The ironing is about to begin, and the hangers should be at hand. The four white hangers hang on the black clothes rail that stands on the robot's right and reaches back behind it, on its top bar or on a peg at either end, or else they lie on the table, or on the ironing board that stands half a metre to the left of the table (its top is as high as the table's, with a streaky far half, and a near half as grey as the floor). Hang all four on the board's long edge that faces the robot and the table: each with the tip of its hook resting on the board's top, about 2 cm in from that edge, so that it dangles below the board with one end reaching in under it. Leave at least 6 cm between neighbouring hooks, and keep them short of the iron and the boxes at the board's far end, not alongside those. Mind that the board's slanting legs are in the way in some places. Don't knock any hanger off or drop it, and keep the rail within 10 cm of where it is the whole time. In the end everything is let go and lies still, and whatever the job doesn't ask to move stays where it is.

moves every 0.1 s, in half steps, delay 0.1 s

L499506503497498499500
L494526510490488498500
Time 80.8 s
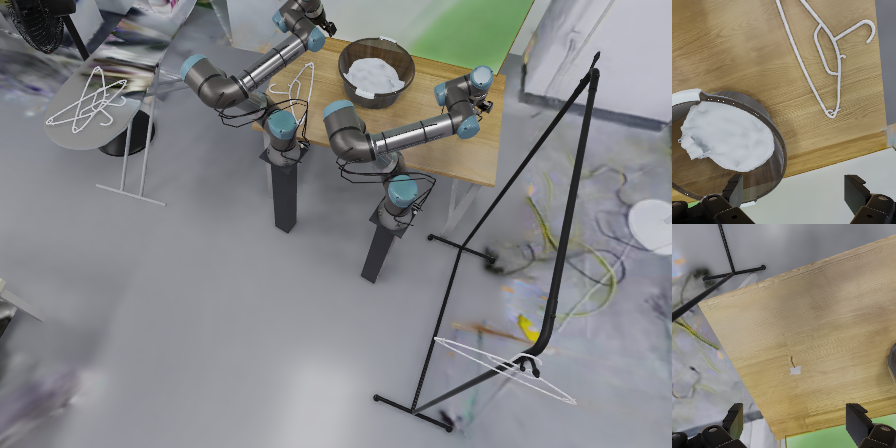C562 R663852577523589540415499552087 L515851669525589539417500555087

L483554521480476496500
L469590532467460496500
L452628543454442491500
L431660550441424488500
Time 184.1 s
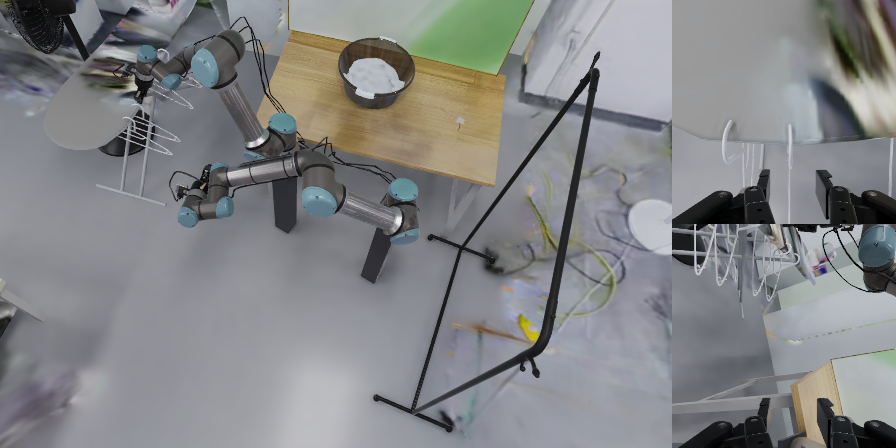C562 R404915531508539592527410535044 L311935636467594507524501597043

done
